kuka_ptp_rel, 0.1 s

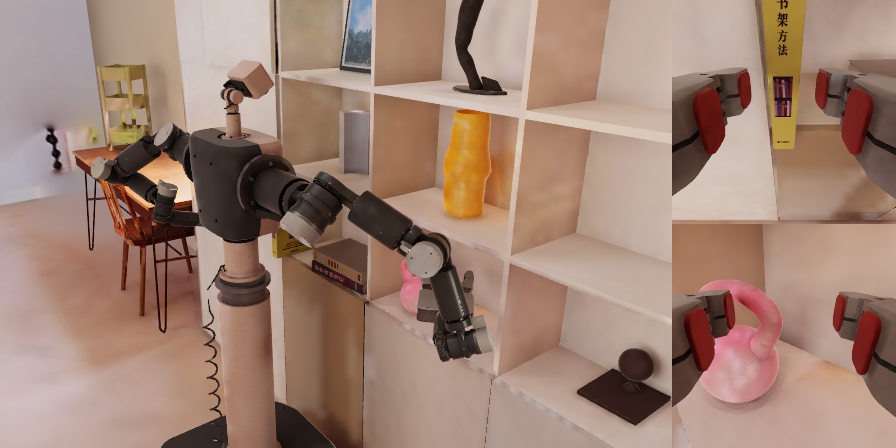R joints -48 39 121 40 -95 -101 22, 500 -344 150, 74 67 0, 67 -74 -3, 106. L joints 132 45 -21 -131 -77 -77 81, 307 379 137, 96 0 -27, -1 -100 -3, 75. Camera -709 -1444 895, 55 76 -34, 81 -59 0

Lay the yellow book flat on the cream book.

L: PTP_REL {A1 -0.63, A2 1.28, A3 -2.70, A4 0.26, A5 -1.76, A6 2.63, A7 0.53}
L: GRIP(67.1)
